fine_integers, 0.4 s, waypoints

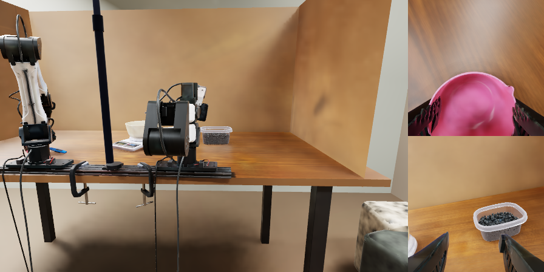R 249 -265 189, 99 -8 -6, -9 -98 -16, 45. L 209 428 31, 25 48 -84, 87 -50 -3, 70. Camera -767 -351 290, 98 6 -20, 6 -100 0
24871,-26526,18945,-22316,2750,-21183,4451,20914,42772,3101,-23855,-13641,-6815,6985

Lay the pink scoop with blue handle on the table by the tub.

27049,-27421,19717,-23548,2187,-19810,3286,22694,40310,9863,-24971,-11789,-8149,2938
